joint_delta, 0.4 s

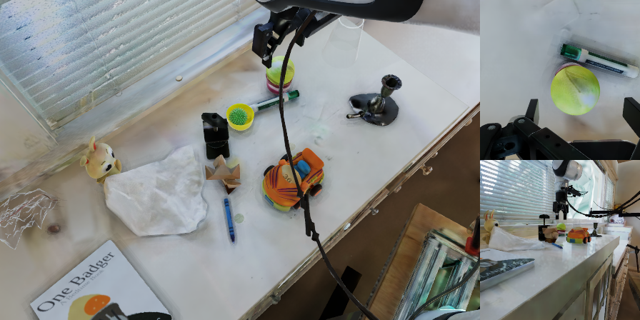R joints -19 12 -10 -104 3 115 -13, 543 -284 103, -2 1 -100, 28 96 0, 85. Camera 323 208 666, 25 -38 -89, -84 -55 0

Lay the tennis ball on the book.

R501506501455502564502501
